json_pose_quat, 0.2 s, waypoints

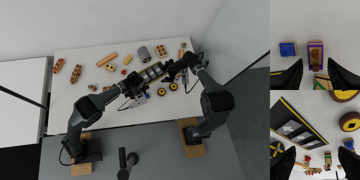R 358 -201 93, 11 50 -86, -98 17 -2, 80. L 255 -29 59, 0 0 -100, -30 95 0, 48. Camera -46 -5 908, 37 -2 -93, -9 -100 -2
{"right": {"position": [0.358, -0.201, 0.093], "rotation": [0.208, -0.623, 0.737, 0.162], "gripper": 0.080}, "left": {"position": [0.255, -0.029, 0.059], "rotation": [0.001, -0.151, 0.989, -0.001], "gripper": 0.048}}

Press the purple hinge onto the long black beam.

{"right": {"rotation": [0.209, -0.622, 0.737, 0.161], "gripper": 0.081}, "left": {"position": [0.258, -0.029, 0.039], "rotation": [0.000, -0.155, 0.988, 0.001]}}
